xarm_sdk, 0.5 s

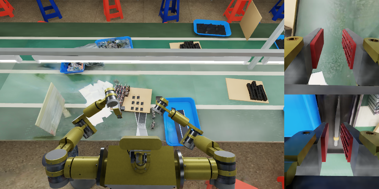R 588 -159 61, 42 -3 -91, 4 100 -1, 16. L 440 167 153, 2 -8 -100, -99 -17 -1, 25. Camera -151 -10 1369, 54 1 -84, 1 -100 0
right.set_servo_cartesian([588.2, -159.1, 60.8, -179.5, 25.1, 177.7])
right.set_gripper_position(167)
left.set_servo_cartesian([439.7, 167.1, 153.4, -179.4, -4.7, -80.5])
left.set_gripper_position(256)

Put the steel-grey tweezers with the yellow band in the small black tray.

right.set_servo_cartesian([538.0, -206.1, 126.1, -179.4, 25.0, 177.8])
right.set_gripper_position(184)
left.set_servo_cartesian([439.7, 167.2, 153.4, -179.5, -4.6, -80.5])
left.set_gripper_position(266)
